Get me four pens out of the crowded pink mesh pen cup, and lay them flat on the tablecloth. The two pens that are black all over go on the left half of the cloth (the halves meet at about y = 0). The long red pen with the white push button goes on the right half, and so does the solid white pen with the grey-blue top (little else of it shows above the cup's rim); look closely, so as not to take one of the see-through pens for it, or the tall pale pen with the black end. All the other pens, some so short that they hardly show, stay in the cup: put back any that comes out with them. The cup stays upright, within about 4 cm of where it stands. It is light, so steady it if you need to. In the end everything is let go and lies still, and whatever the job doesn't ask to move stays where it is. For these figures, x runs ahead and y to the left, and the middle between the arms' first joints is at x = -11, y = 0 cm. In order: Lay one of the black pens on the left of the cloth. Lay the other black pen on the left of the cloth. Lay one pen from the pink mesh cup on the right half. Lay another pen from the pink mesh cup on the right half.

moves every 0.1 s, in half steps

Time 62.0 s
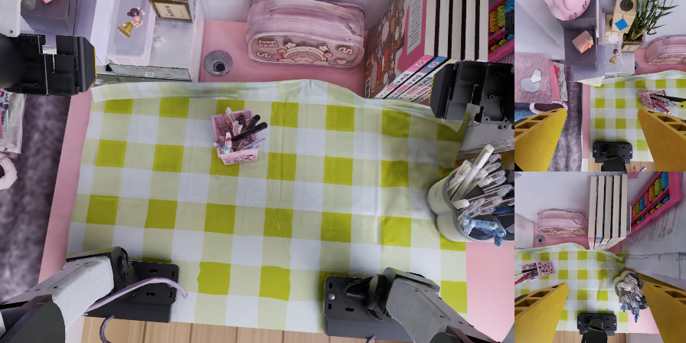C578 R569622302502588548600502492094 L434624309500586551600503495094

L516508495500508500500
L531516491502516502500
L557520485504528502495
L575512480510538503495
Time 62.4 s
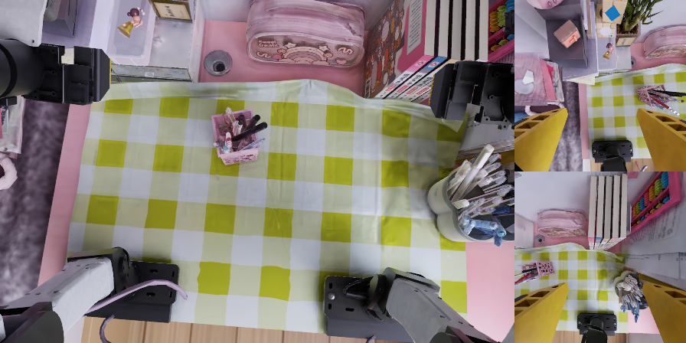C578 R569622302502588548600502492094 L438628308503587549599503489092

L563502481510532503500
L565504482510534503484
L573508488510538503484
L567510486508534503493
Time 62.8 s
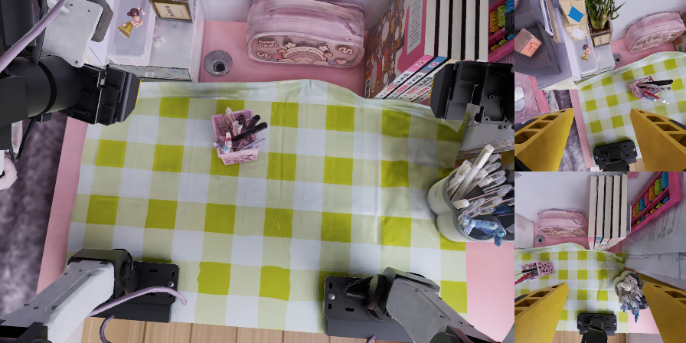C578 R569622302502588548600502492094 L449631305511586550596504471074

L569508486510536503487
L575508485510538503487
L565506486510534503493
L567508486508534503500
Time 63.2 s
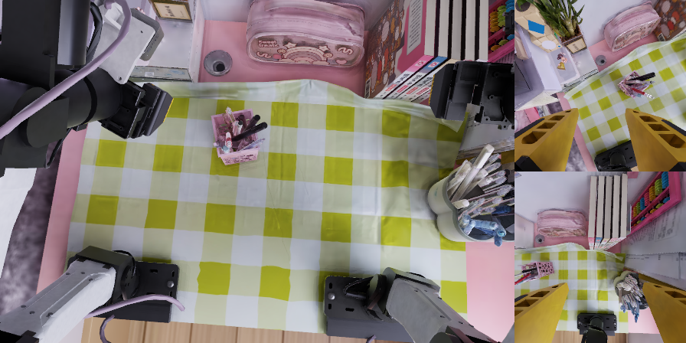C578 R569622302502588548600502492094 L461635303521585548587506451061

L571508486510536503500
L565506486510532503500
L565508486508534503500
L569510488510536503500
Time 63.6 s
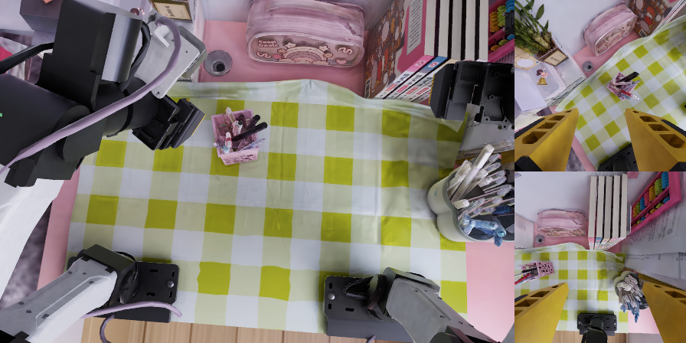C578 R569622302502588548600502492094 L471637301528584546578508438061

L565510488508534503500
L569518488506536505500
L575522489506538505500
L569522490506536505500
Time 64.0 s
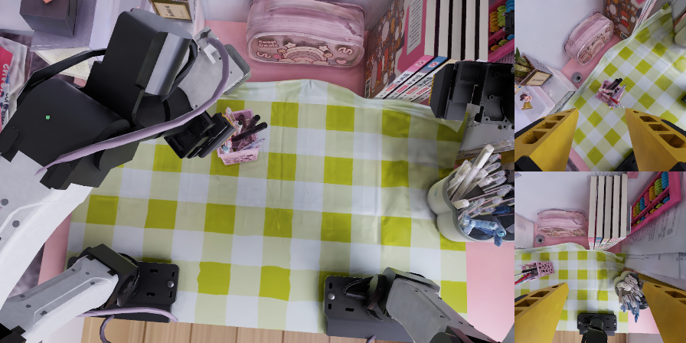C578 R569622302502588548600502492094 L484640300537583542563511423061

L568528492506538505500
L568530494506538503500
L564530494504536504500
L546536496502528504500
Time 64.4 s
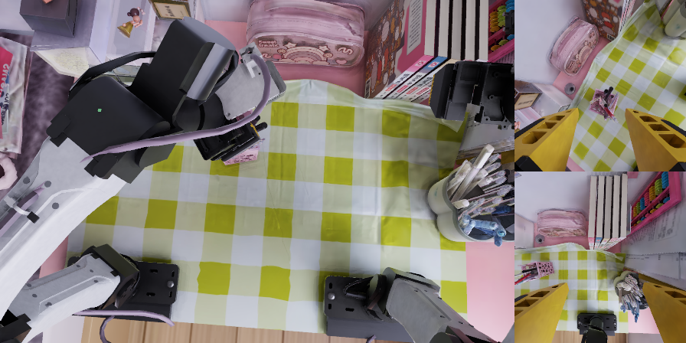C578 R569622302502588548600502492094 L492645300541583538550515414061

L532534499502522500500
L522534498502518500500
L518524496500514500500
L514520497500512498500
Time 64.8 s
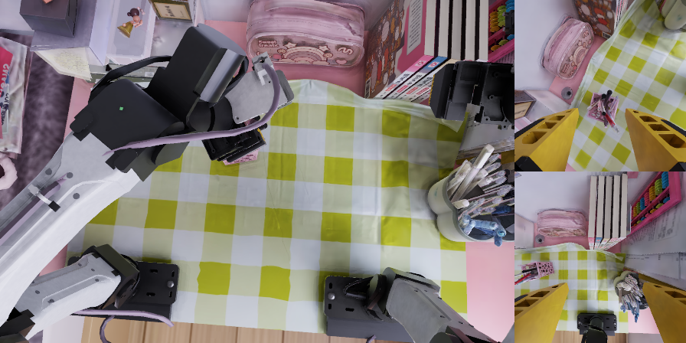C578 R569622302502588548600502492094 L494651301542583536545516412061

L512516499502508498500
L510518499500508498500
L508512501500506498500
L508510503
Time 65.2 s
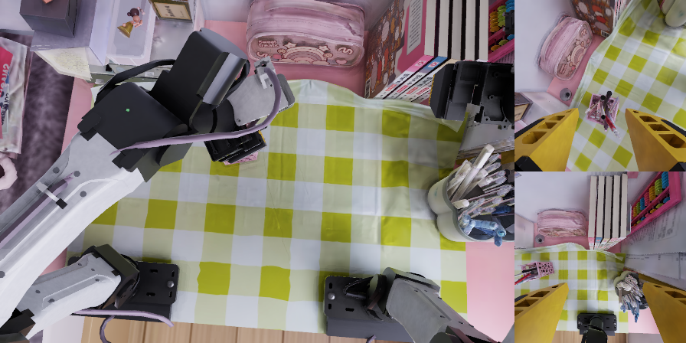C578 R569622302502588548600502492094 L495653301543583536543516411061

L508512503
L506512503500504498500
L504510504
L504506504
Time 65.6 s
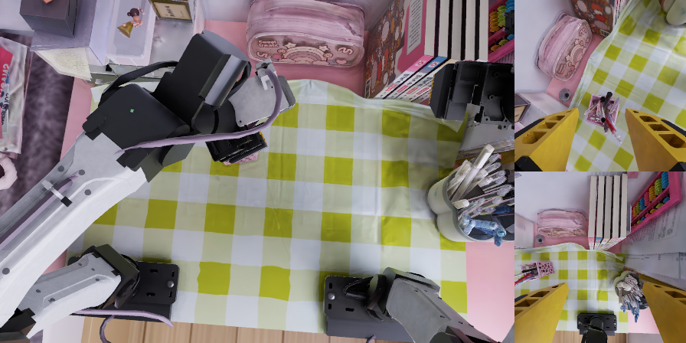C578 R569622302502588548600502492094 L495655302543583536543516411061

L504502504
L506500501
L506500501
L506500501
L504500502
hold
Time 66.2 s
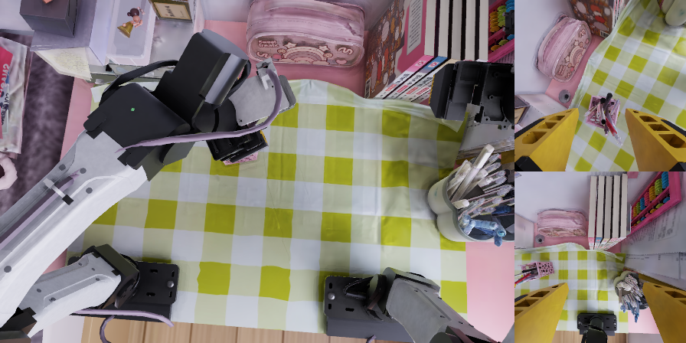C578 R569622302502588548600502492094 L495655302544583536542516411061

hold
hold
hold
hold
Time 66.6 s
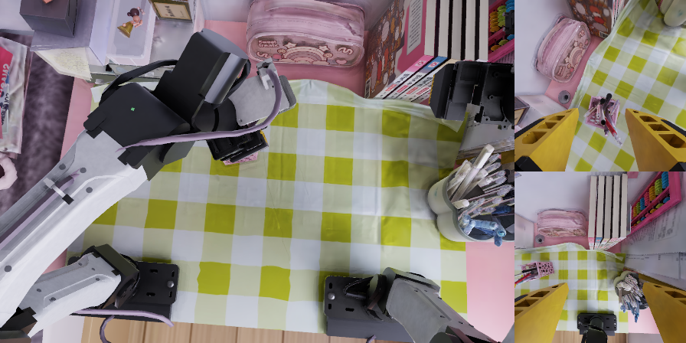C578 R569622302502588548600502492094 L496655302544582535542516410061

L504516504500498498464
L506530505500498498464
L504530502496498500483
L504528500
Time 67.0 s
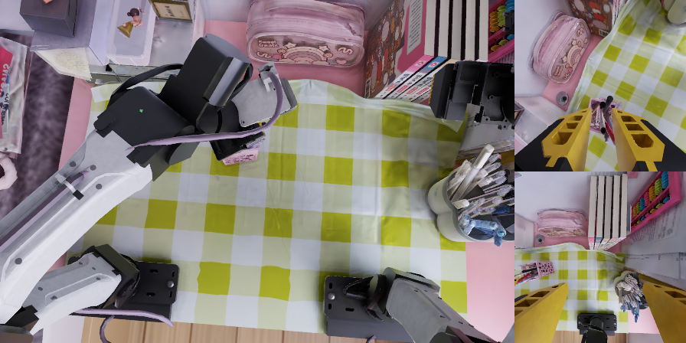C578 R569622302502588548600502492094 L496659303545582535542516410025

L506520503
L504520504
L504516500
L504514500
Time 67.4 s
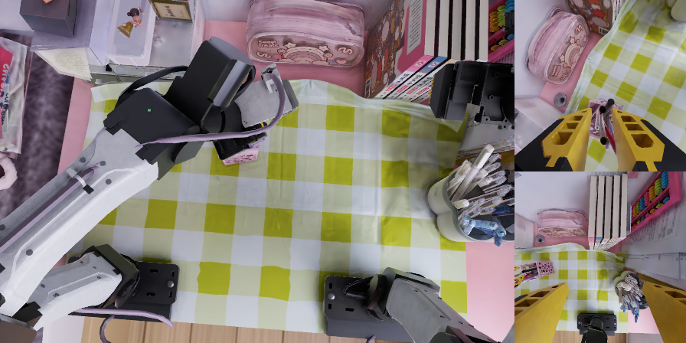C578 R569622302502588548600502492094 L497662304545582535541516410025

L504512502
L504516502
L504516502
L502510500
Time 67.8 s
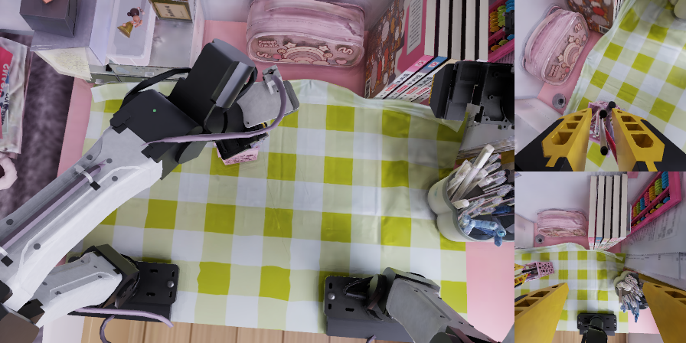C578 R569622302502588548600502492094 L498665305545582535541516410025

L502504498
hold
hold
L502500498500498498481
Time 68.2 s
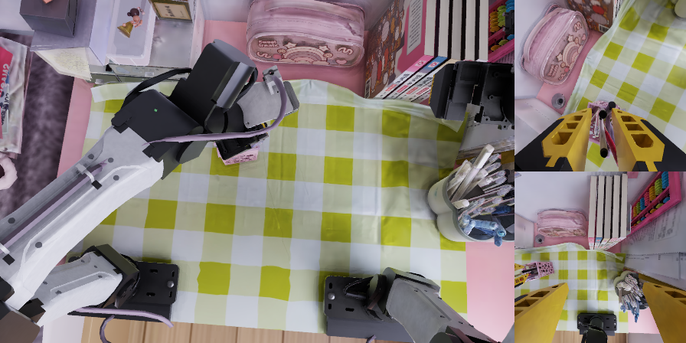C578 R569622302502588548600502492094 L498665304544582535541516410025

L502500498500498498481
L502498498500498498493
hold
hold
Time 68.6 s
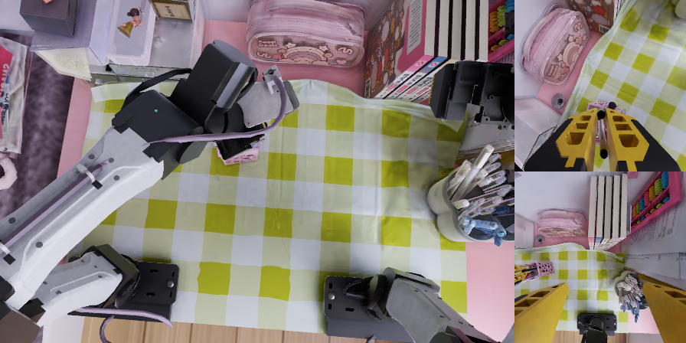C578 R569622302502588548600502492094 L498665305545582535542515411009

hold
L501472506504498500500
L503444512508496499500
L507418511508496499500
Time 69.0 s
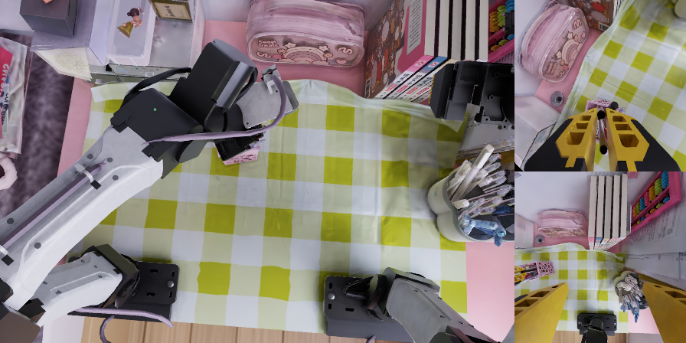C578 R569622302502588548600502492094 L497663304543583534543514411009

L515396515512498497500
L521388510512500495500
L522392502510500497500
L522396500508500497500
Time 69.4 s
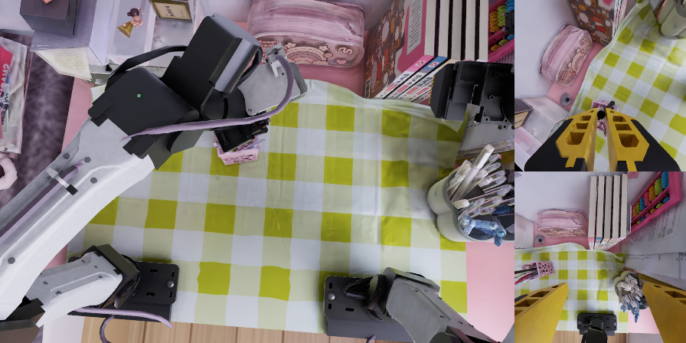C578 R569622302502588548600502492094 L499648303545582535543514411009

L524400502508502497500
L520424502504502500500
L518444500502502502500
L512468501
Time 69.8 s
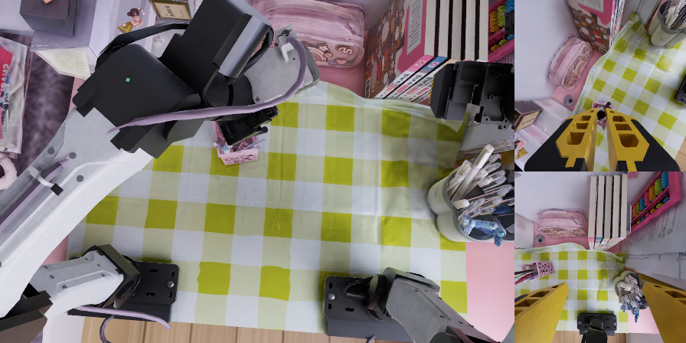C578 R569622302502588548600502492094 L501639302546582534543513411009

L508478503
L505482506
L505482506
L505480506
L505480506506500501500
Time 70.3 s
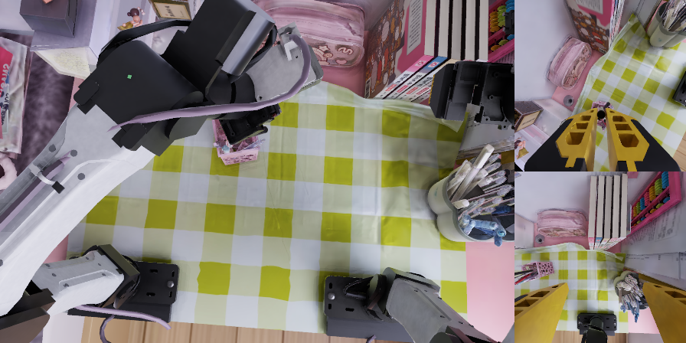C578 R569622302502588548600502492094 L502637302545582534543513411009

L505486506
L502494504
hold
hold
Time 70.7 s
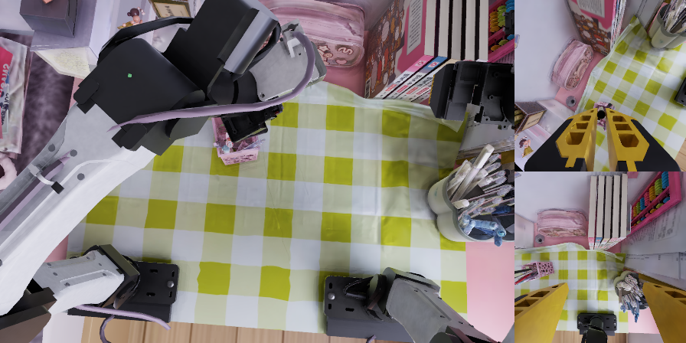C578 R569622302502588548600502492094 L503636303545582535543515411009

hold
hold
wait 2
L498486478
L494474458
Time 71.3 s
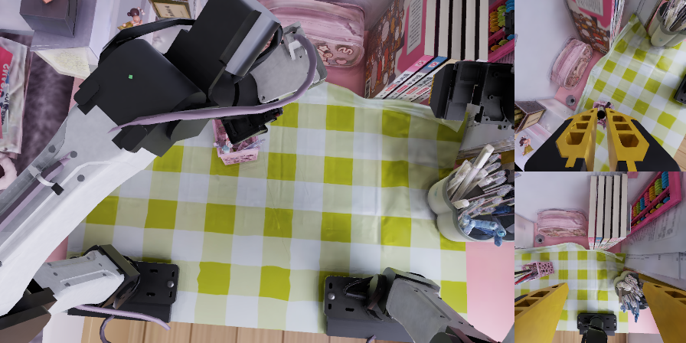C578 R569622302502588548600502492094 L502636301544583534542515410009

L487482439498504504500
L476492430499504510500
L472498430499504512500
L466516433498506518500
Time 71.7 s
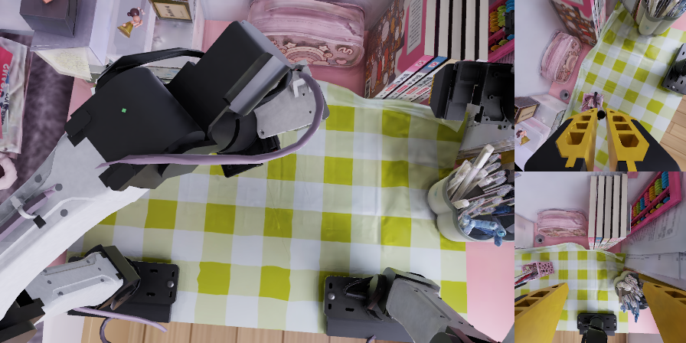C578 R569622302502588548600502492094 L500635289540587529536515408009

L460536435494508525500
L459544441494508527500
L457548443492510527500
L453552442492510529500
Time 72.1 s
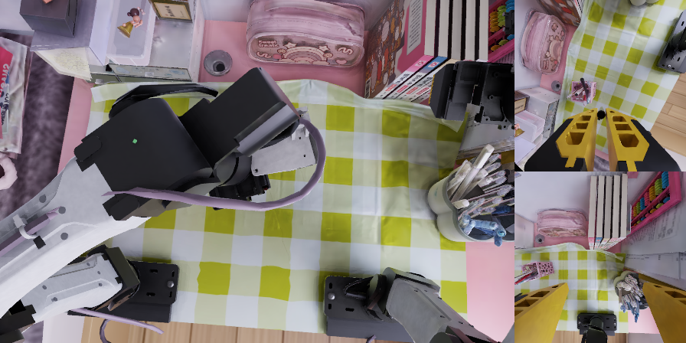C578 R569622302502588548600502492094 L495641279528593522527515405009

L453550446494510527500
L451552448494510527500
L445556449492510529500
L448554454492508527500
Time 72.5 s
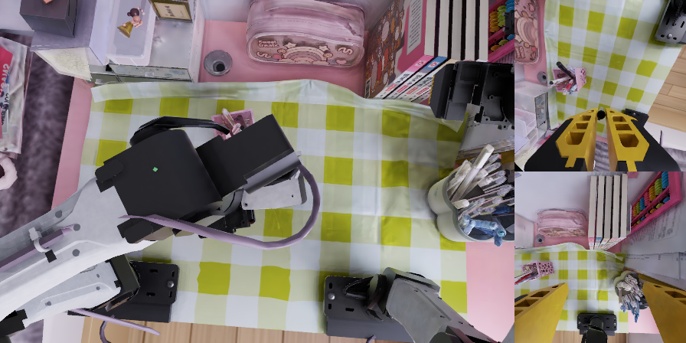C578 R569622302502588548600502492094 L488648270514598516516514402009

L446558458492510529500
L444562459492510529500
L444560461492510529500
L443562465492512529500
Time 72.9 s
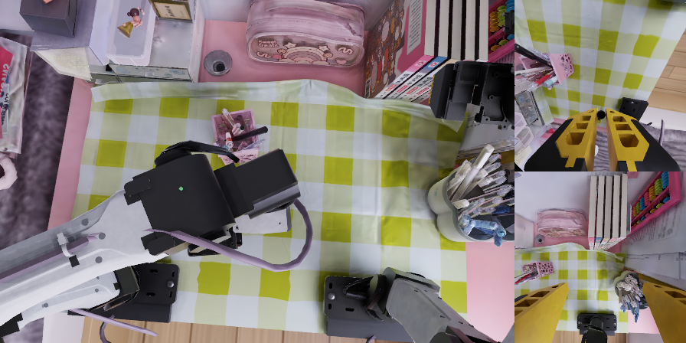C578 R569622302502588548600502492094 L482656264500599511508511401009

L441568469492512529500
L441566473492512529500
L446570479492514529500
L448576484491516531500
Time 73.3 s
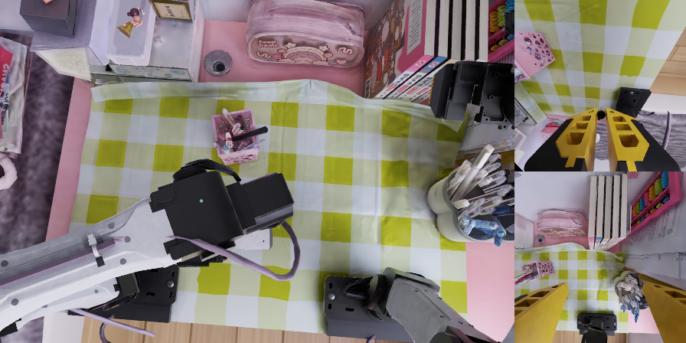C578 R569622302502588548600502492094 L474665260485599506501506400009

L457568490492516527500
L469570495494512521500
L480574496495510514500
L492576495497508512500
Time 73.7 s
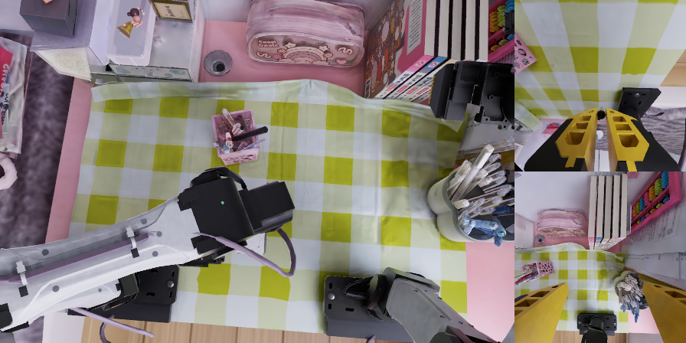C578 R569622302502588548600502492094 L472676260477597505496504400009

L499572494497506510500
L503568494497504508500
L501566492497500506500
L493550491499500506500
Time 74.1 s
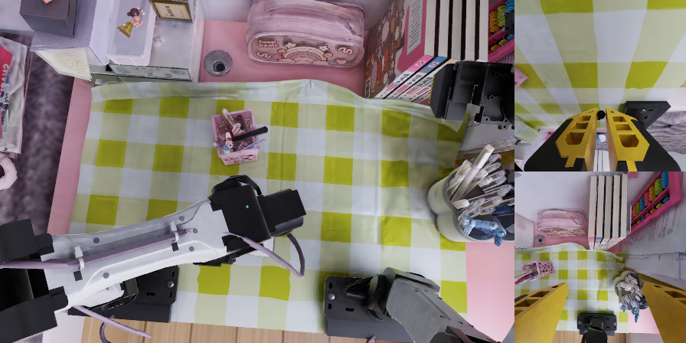C578 R569622302502588548600502492094 L475685260476597505492503400009

L489546491499498506500
L489546491499498506500
L489550493497498506500
L487540491497498506500
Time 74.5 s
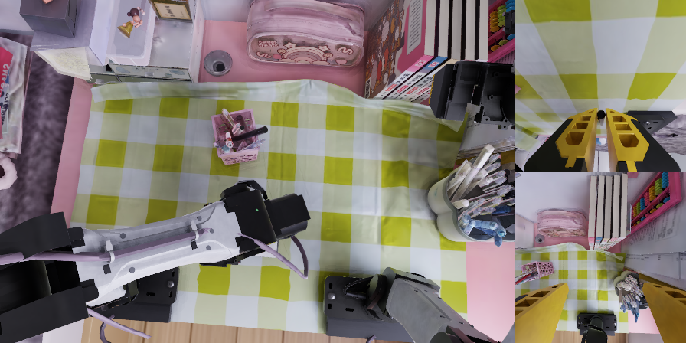C578 R569622302502588548600502492094 L477690260475597505492503400009

L483534491496498504500
L483532491
L483532489496498504500
L483534489497498506500
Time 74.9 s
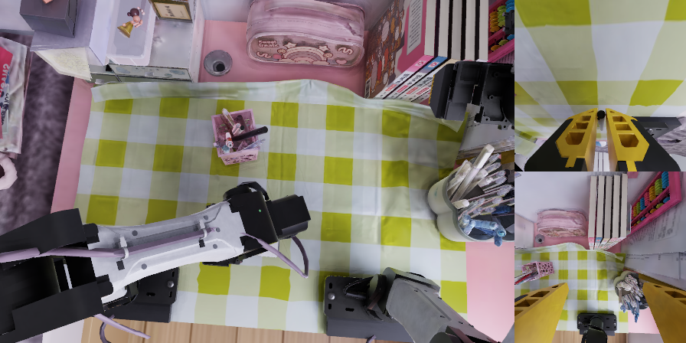C578 R569622302502588548600502492094 L477693260476597505492504400009

L483534489497498506500
L483532489496496504500
L481526490496496504500
L479520490496496504500
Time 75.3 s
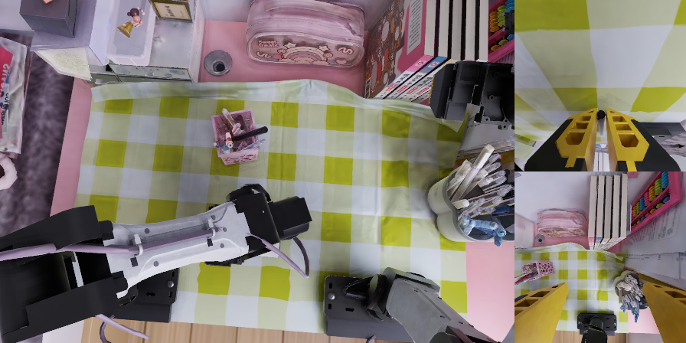C578 R569622302502588548600502492094 L478695260475597505492504400009

L479516490496498504500
L479516490496498504500
L481516490
L481514490496498504500
L485510491
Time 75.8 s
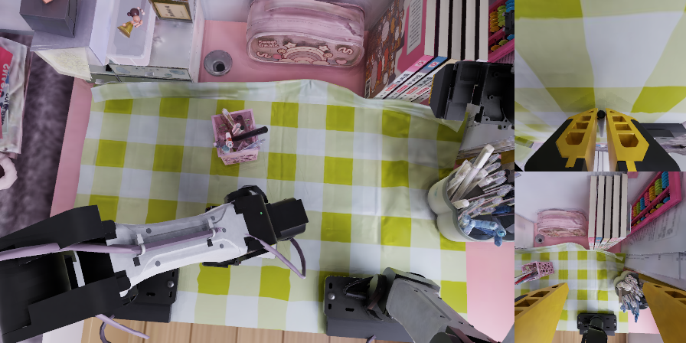C578 R569622302502588548600502492094 L476697260474596505492503400009

L492506495
L496504496
hold
hold
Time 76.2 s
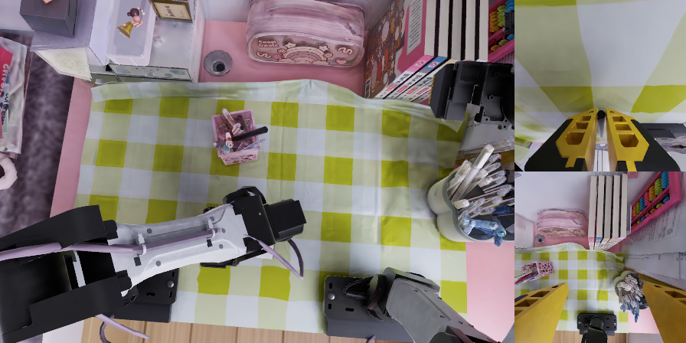C578 R569622302502588548600502492094 L475697259473596505493503400009

hold
L500500498500498500522
L500500498500498500522
L500500500500500500512
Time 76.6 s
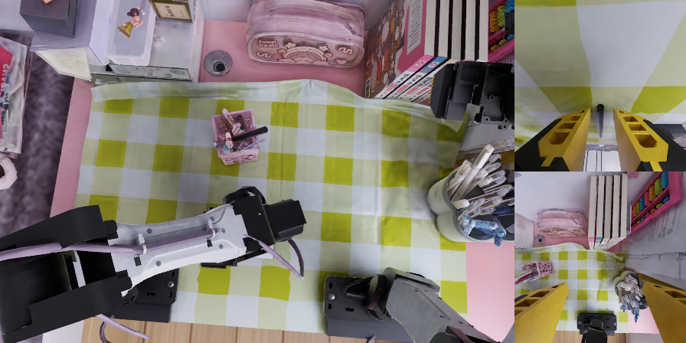C578 R569622302502588548600502492094 L475697259473596504494503400029

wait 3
L500484502506498495500
L502470504511494493500
L509450509523486484500
L513434515530480477500
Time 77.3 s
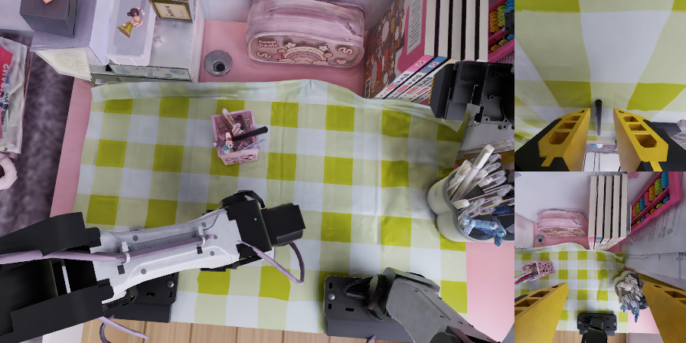C578 R569622302502588548600502492094 L476694258477597507497507400029

L520426524540474474509
L523422532544472474508
L532420541546470472513
L540416549547470468509
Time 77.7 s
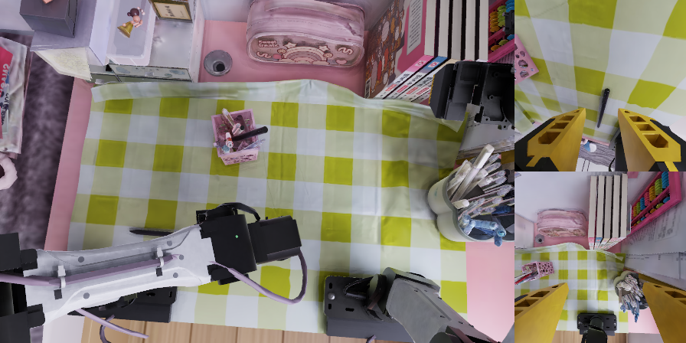C578 R569622302502588548600502492094 L478686260486597522510523403044

L543416553549468468514
L543416555549468468510
L545418556549468468509
L543416559549468468500
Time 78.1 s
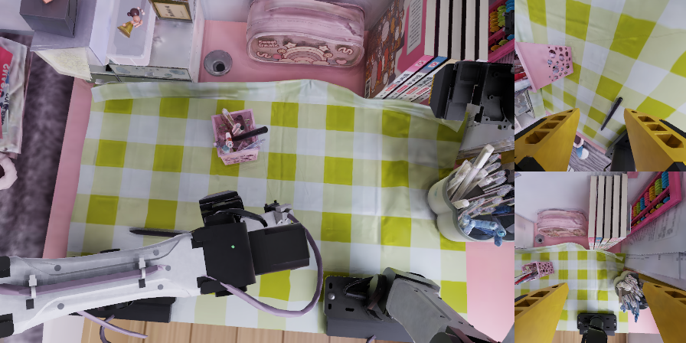C578 R569622302502588548600502492094 L485678265494592540526540412059

L543418560549468468500
L544418562551470467500
L546420562551470467500
L546422564551470467500
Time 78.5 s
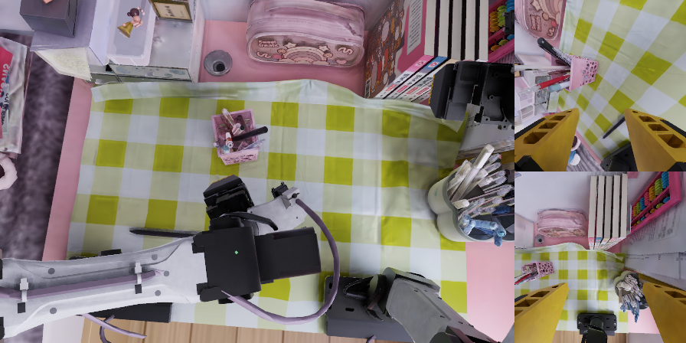C578 R569622302502588548600502492094 L491671271499582557543552426060

L550424566551468467500
L548424566551468467500
L550424564551470467500
L548422564551470467500
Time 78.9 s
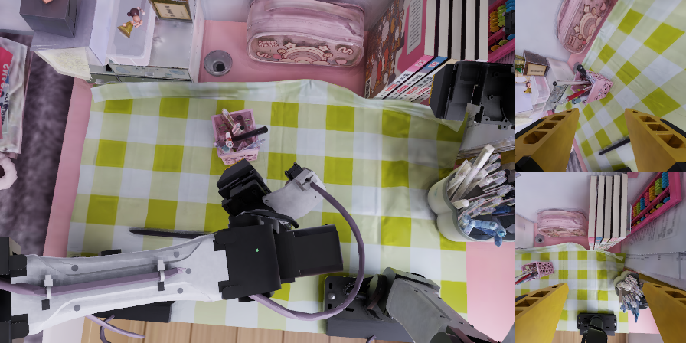C578 R569622302502588548600502492094 L497666278500571571558558442060

L548422566551470467500
L546422566551470467500
L540424569554468469500
L536422573556468469500
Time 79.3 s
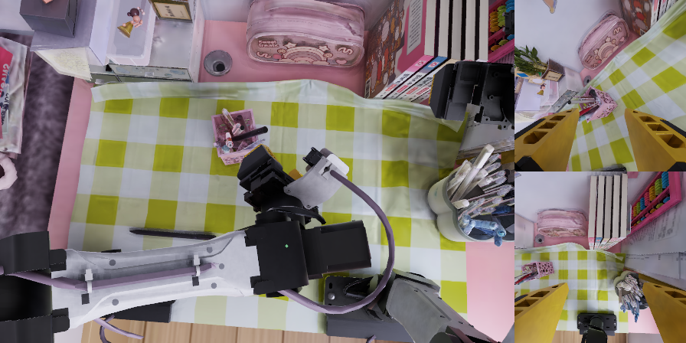C578 R569622302502588548600502492094 L508660287499553585573559464060

L527434578556466469500
L515442579556466471500
L501452558543474482500
L483470540531480489500
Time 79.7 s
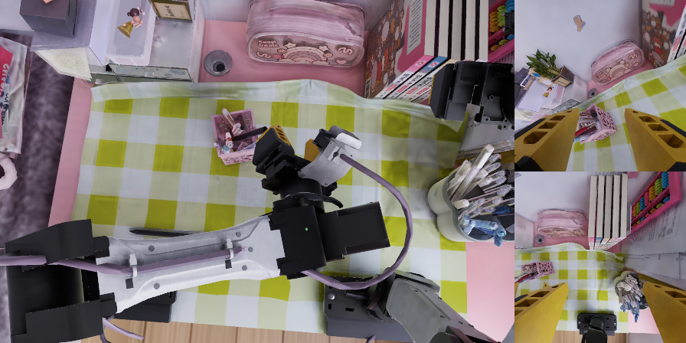C578 R569622302502588548600502492094 L513658296494536593584553485060

L476484528525484492500
L470498525520486496500
L468502523514488501500
L472500521512492501500
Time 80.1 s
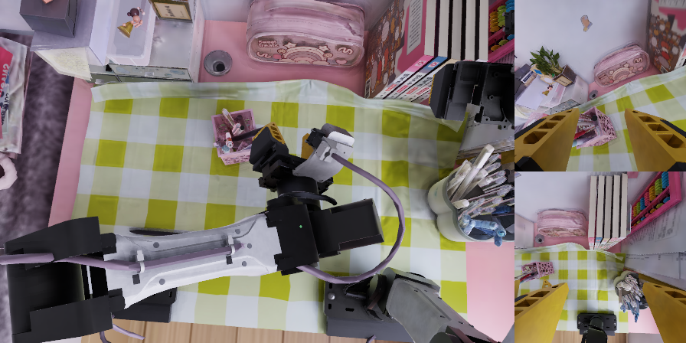C578 R569622302502588548600502492094 L511660298492531595586550490060

L475498518510492501500
L475492514508494505500
L477488514508494503500
L479490514508494501500
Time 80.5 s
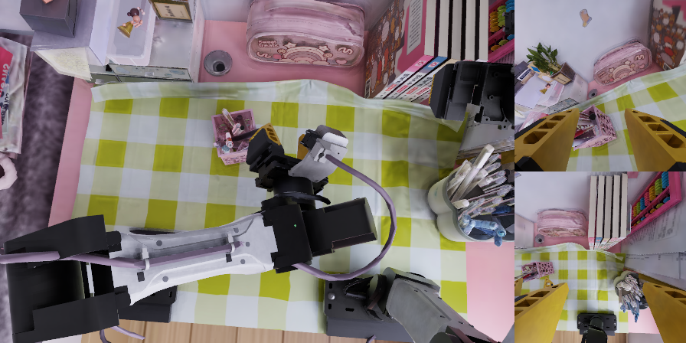C578 R569622302502588548600502492094 L510663298492531595586550491060

L479488514506494501500
L481486514506496499500
L485484513506496499500
L485480511506496501500
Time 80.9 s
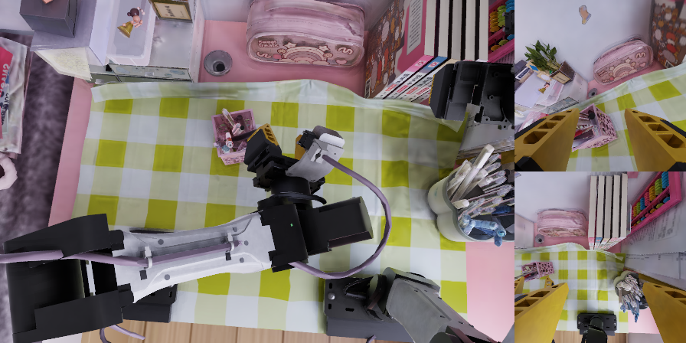C578 R569622302502588548600502492094 L509665299492531595586551491060

L487476511506494499500
L487476511506494499500
L487476511506494497500
L487476511506494499500
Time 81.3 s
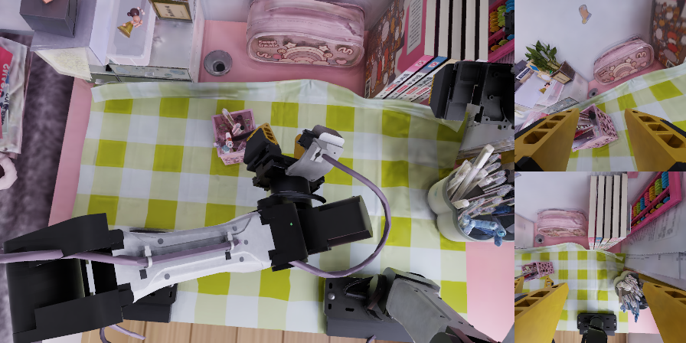C578 R569622302502588548600502492094 L509665299491531595586551491060

L489476509506496499500
L493476507506496497500
L496480504
L498488502
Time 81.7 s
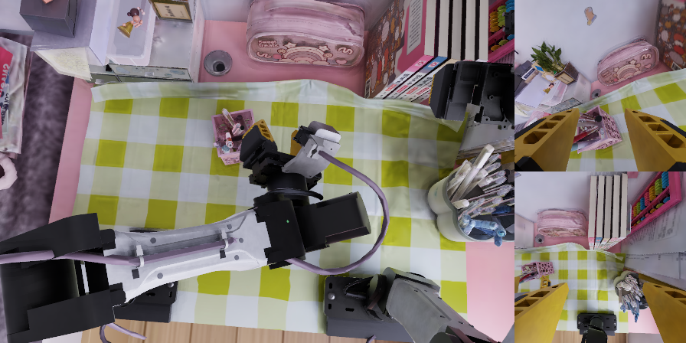C578 R569622302502588548600502492094 L507663300490529595586551494060

L502492502
L504494502
L504496502
L504496502
